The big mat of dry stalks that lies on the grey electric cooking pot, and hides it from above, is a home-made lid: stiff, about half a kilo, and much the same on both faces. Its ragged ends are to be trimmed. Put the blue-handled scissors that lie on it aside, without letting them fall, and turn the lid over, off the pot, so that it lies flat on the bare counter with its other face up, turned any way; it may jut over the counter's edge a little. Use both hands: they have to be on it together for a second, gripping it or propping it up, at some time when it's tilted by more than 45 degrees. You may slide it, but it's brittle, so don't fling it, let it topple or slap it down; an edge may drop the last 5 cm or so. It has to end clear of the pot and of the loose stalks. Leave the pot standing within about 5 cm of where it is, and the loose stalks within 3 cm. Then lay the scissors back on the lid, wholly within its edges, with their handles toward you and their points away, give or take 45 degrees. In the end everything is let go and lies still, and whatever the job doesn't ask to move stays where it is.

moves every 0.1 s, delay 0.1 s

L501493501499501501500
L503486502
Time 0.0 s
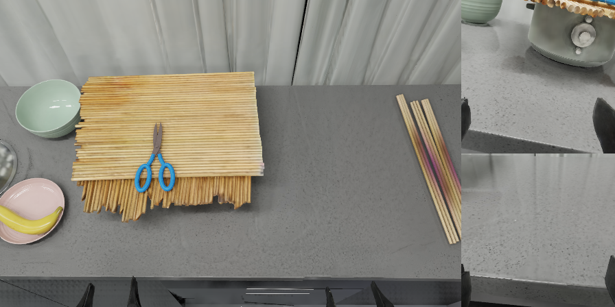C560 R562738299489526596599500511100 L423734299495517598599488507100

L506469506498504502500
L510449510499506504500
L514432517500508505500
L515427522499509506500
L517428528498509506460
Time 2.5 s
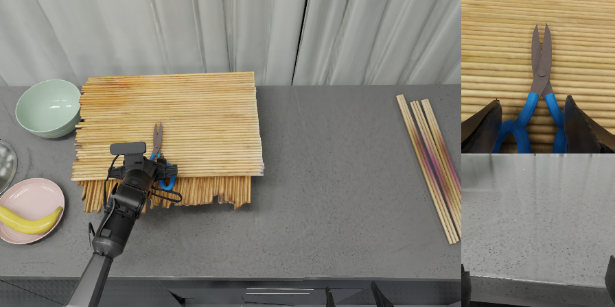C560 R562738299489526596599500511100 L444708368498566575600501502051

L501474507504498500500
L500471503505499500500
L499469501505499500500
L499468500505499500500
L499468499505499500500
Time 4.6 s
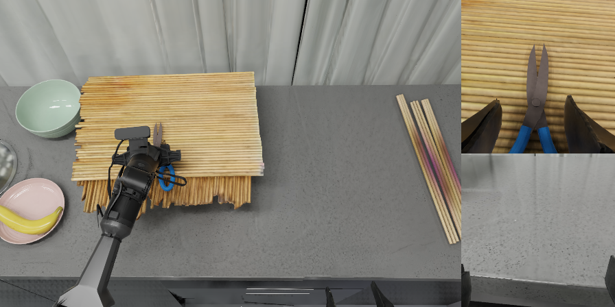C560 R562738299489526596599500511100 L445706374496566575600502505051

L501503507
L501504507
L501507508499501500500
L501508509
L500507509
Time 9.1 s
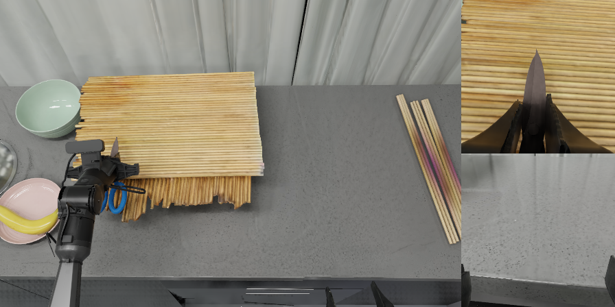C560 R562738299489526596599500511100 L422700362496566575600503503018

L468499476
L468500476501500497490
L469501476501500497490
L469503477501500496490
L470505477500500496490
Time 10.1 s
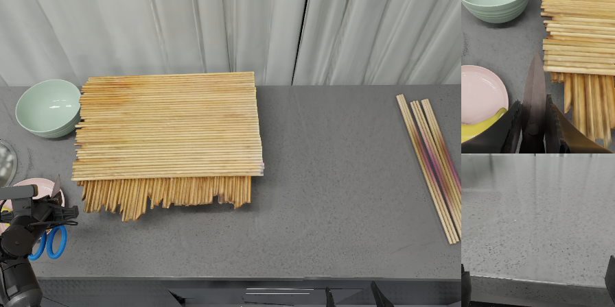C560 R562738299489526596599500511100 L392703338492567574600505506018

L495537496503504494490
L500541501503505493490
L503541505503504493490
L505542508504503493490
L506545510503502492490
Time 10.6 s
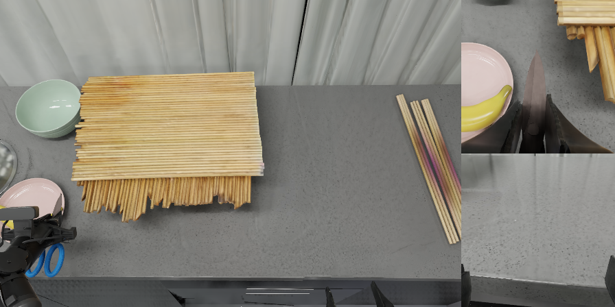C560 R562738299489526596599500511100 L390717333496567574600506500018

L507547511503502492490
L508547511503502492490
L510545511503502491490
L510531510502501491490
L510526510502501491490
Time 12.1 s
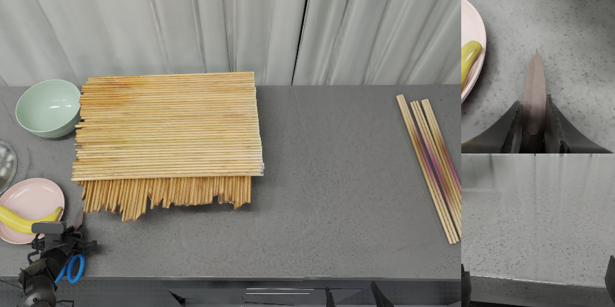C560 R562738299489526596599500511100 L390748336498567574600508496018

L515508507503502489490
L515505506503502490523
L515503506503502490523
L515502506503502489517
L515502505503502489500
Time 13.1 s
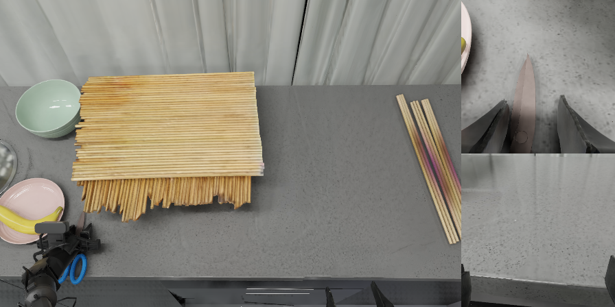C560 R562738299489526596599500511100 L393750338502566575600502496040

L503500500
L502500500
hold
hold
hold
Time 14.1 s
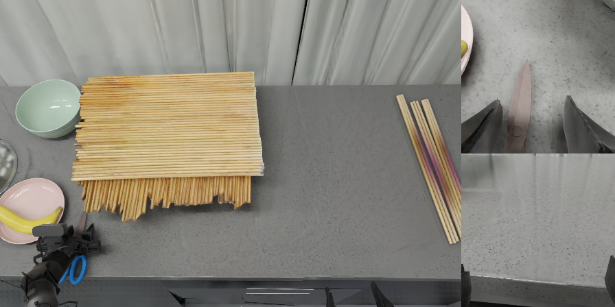C560 R562738299489526596599500511100 L394744335501563578600499500050

L490465480503477494500
L489475484502476492510
L488479487503474491510
L488483491504475490506
L487484493505475490500
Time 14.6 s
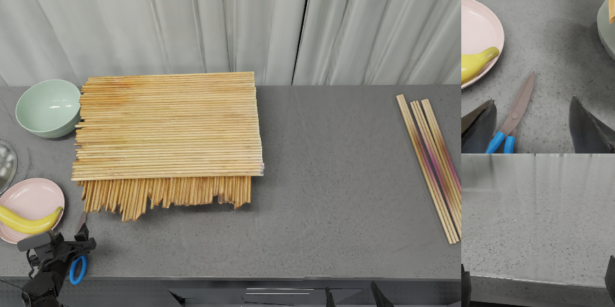C560 R562738299489526596599500511100 L395731329489559580596485525059

L485485495507475491500
L484485496509475492500
L483485497511475492500
L482484498512476493500
L481483499514477493500
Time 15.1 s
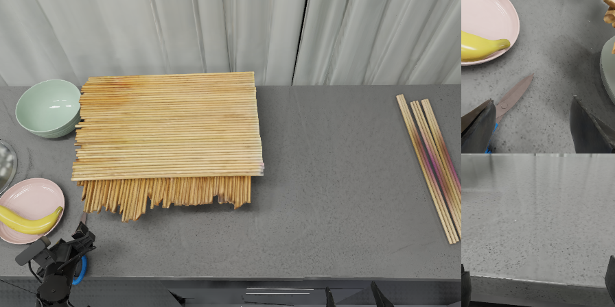C560 R562738299489526596599500511100 L397728326480557579581464547060

L481482500515477494500
L480481501517478494500
L480480501518478494500
L481479501519480494500
L481479501520481494500
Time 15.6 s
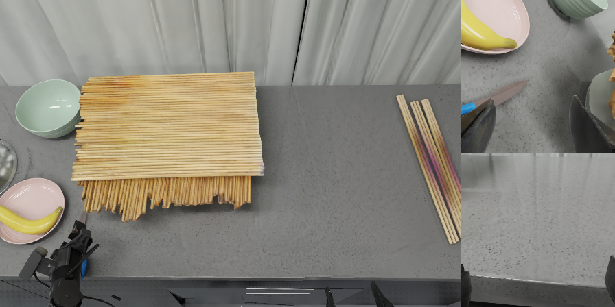C560 R562738299489526596599500511100 L398727326473550582559442556060

L481479502521482493500
L482478502522483493500
L484476503524485494500
L486472505525487496500
L488469506527489496500
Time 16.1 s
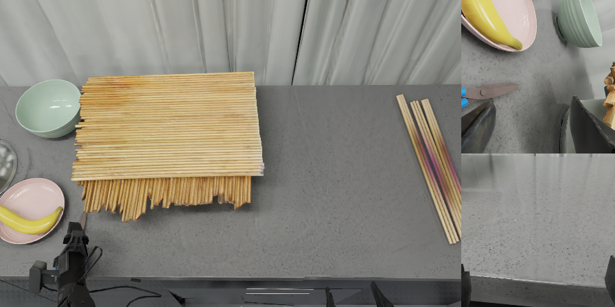C560 R562738299489526596599500511100 L397727325466543584531421553060

L489467507528491496500
L492466509529493496500
L495465511529495497500
L504465519529499498500
L511466526530503499500
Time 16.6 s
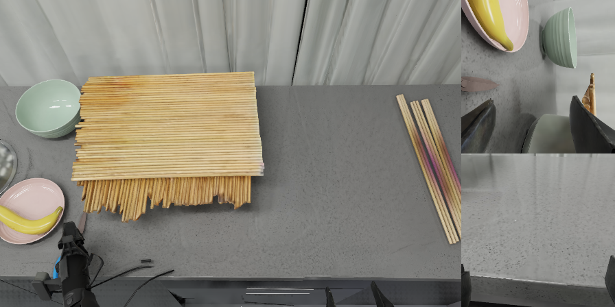C560 R562738299489526596599500511100 L397726327463530588508407535060

L518467534527505501500
L521467536523505503500
L520466533520505505500
L513464526519502505500
L510463523518501505500
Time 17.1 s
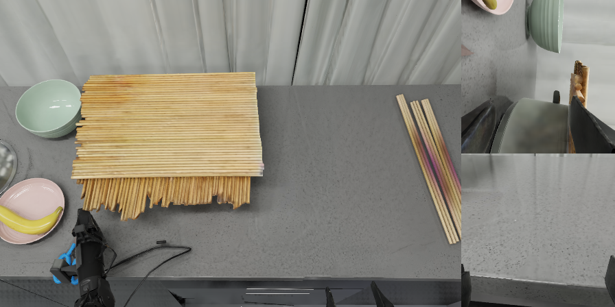C560 R562738299489526596599500511100 L405727337470521593500402522060

L509464521517501505500
L508464520517500505500
L507464517517500506500
L506463516517500506500
L504463513517500507500
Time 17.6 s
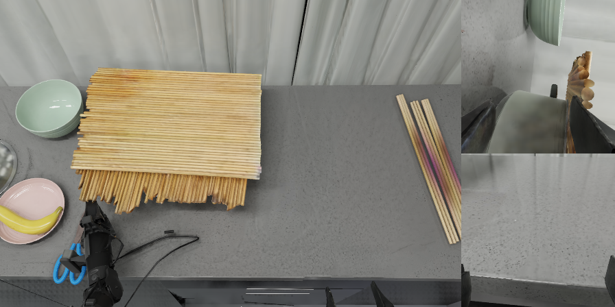C560 R562738299489526596599500511100 L409727343470520593495402520060

L505463513517500507500
L505463513517500507500
L506463514516501507500
L505463512516501508500
L504463509516501509500
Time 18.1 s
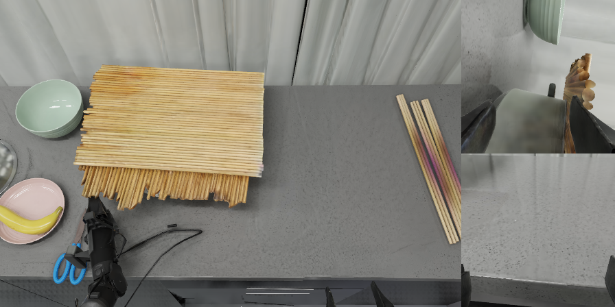C560 R562738299489526596599500511100 L410727345470519593492402518060

L503462507516501509500
L502463507515501509500
L502463507515501509500
L502463507515501509500
L501464505515500508500
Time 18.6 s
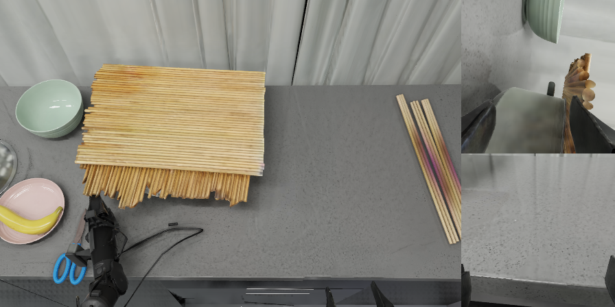C560 R562738299489526596599500511100 L411727346470518594492402517060

L500468503513500507500
L498475501511499506500
L496482500508498504500
L496486499506498502500
L496492499504498501500
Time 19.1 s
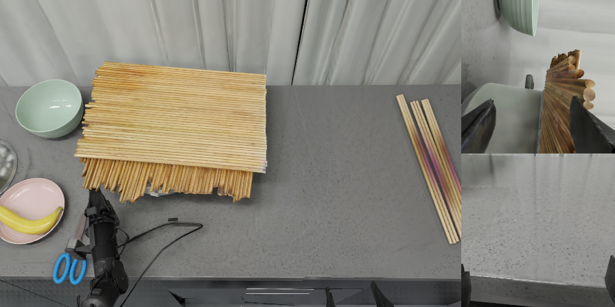C560 R562738299489526596599500511100 L412720348472507596499400507060

L496496499
L497498499
L498501499
L498503499
L499503499
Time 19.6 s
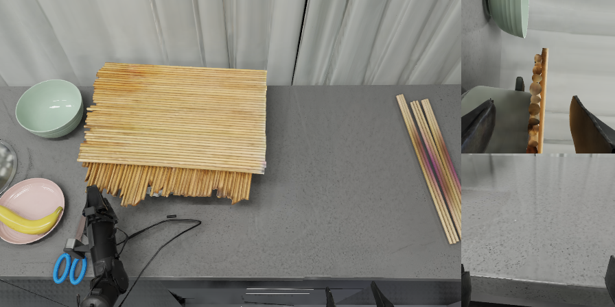C560 R562738299489526596599500511100 L411718348470504595500400504060

L499502499
L499502499
L499502499
L500502500
L500502500
L500502500
L500502500
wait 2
L500501505500501500500
L499501510500502500500
L500501517500504500500
L501499521500506500500
L502498521501506500500
L502497518501505500500
L502496514501504500500
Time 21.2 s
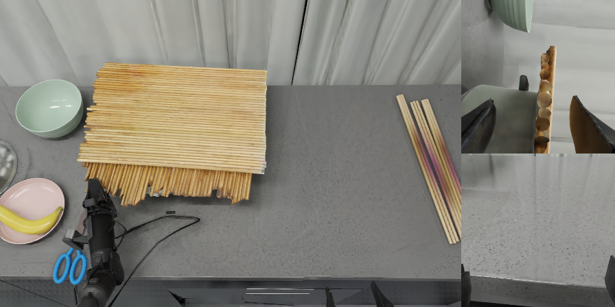C560 R562738299489526596599500511100 L411719354475505597500400506060

L501496509
L500495508501502499500
L500495509502502499500
L500495510502502500500
L500495511502503500500
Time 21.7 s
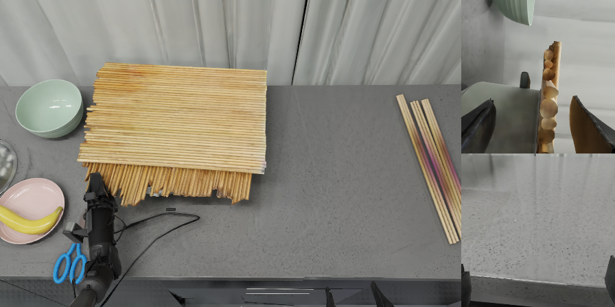C560 R562738299489526596599500511100 L411720358479506598500400506060

L499494508
L499493504
L500493502
L500493501
L499493501
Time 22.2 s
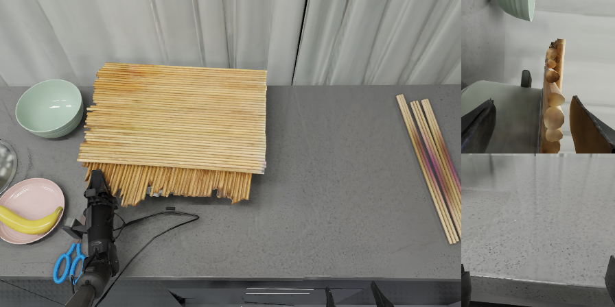C560 R562738299489526596599500511100 L411720360482507598500400507060

L499493501
L499493501
L500495501
L500496500
L500498500
hold
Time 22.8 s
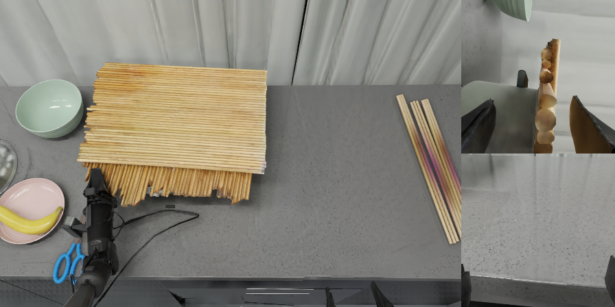C560 R562738299489526596599500511100 L411719360481505598500400505060

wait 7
L499499500500499500460
L500499500500500500460
L500500499500500500460
L500500499500500500474
L500503499499500500490
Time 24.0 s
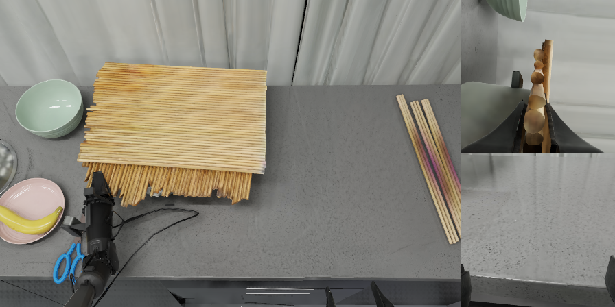C560 R562738299489526596599500511100 L411718361481503598500400503010

L500506499498500500492
L500505500498500500492
L500505500498500500492
L501501499498500501492
L501496499499500503492
L501486499499500508492
L502476499499500512492
L505465498500499517492
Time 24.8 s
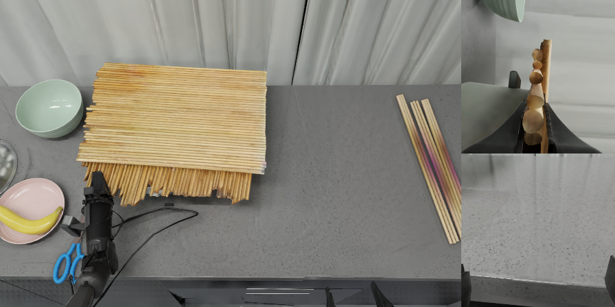C560 R562738299489526596599500511100 L411716360481504598502400504009

L507457497501499521492
L506465497501500518492
L509463496501500519492
L512459494501499521492
L511466495502499518492
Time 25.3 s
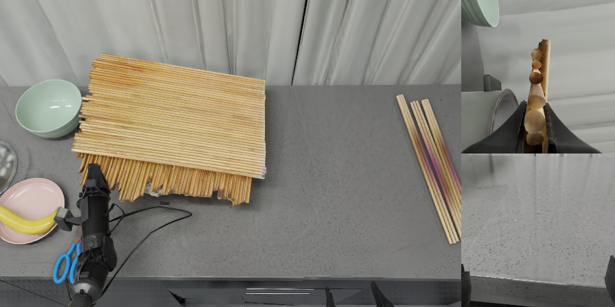C560 R562738299489526596599500511100 L412703359480501598521402505009

L513464494502499519492
L516460493502499520492
L514466494501500518492
R503494503502502500500 L516463493502499519492
R507488505503504500500 L519461492502499520492
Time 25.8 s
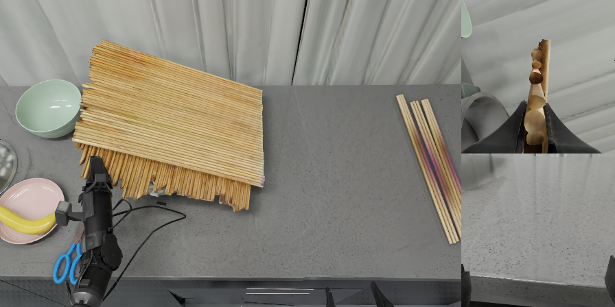C560 R562738299489526596599500511100 L418692357480496598541409505009

R507488505503504500500 L516465493502499518492
R511472511508507500500 L520462492502499520492
R515455517513509499500 L525457491502498522492
R511437525518506499500 L532451489503497525492
R504427529520503499500 L535448488503497526492
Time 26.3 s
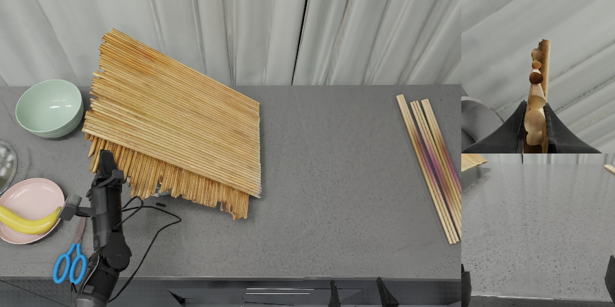C560 R565733303496522598600500504100 L428680355483493598561421505009

R488427530519494501500 L536448488504496525492
R475431530518488502500 L538449489504496527492
R468440526515485503500 L537456492504497526492
R468448521514485504500 L536463495503498524492
R469453518512485504500 L535469497503498523492
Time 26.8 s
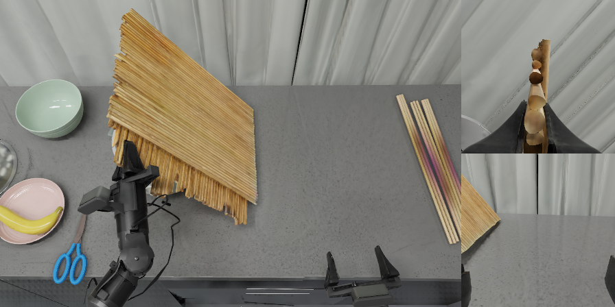C560 R559712314486504599599501514100 L444665351484488598579439506009

R468455517512486504500 L537472499503499524492
R466455516512486505500 L539475500502500526492
R467455515512488505500 L540477501502500527492
R465458515510490505500 L544479502502501528492
R465460515509493505500 L548480504502501529492
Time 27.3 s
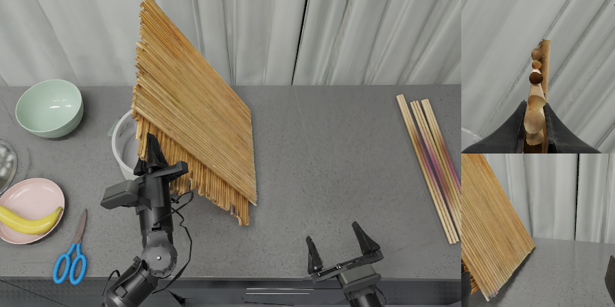C560 R545701321468494595595504532100 L456657350485485598587452507009

R466463515509495506500 L551482504502501530492
R467469514507497505500 L553485505502501530492
R465474512505498504500 L554487505502501530492
R464478512503499502500 L556489505502501530492
R477478507504501502500 L543494505502501527492
